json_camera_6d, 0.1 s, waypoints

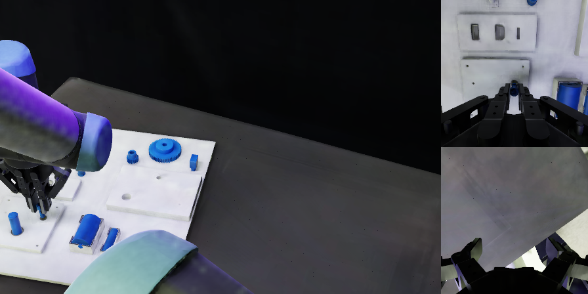R 316 80 825, -1 76 65, 47 58 -67, 85. L -306 92 1199, 0 75 66, 98 12 -14, 11. Camera 911, 0 -76 -66
{"right": {"position": [0.316, 0.080, 0.825], "rotation": [0.882, -0.296, 0.366, 0.471, 0.575, -0.669], "gripper": 0.085}, "left": {"position": [-0.306, 0.092, 1.199], "rotation": [0.185, -0.648, 0.739, 0.983, 0.122, -0.139], "gripper": 0.011}}

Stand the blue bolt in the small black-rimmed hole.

{"right": {"position": [0.316, 0.080, 0.825], "rotation": [0.882, -0.296, 0.366, 0.471, 0.575, -0.669], "gripper": 0.085}, "left": {"position": [-0.306, 0.097, 1.204], "rotation": [0.182, -0.647, 0.741, 0.983, 0.120, -0.137], "gripper": 0.000}}
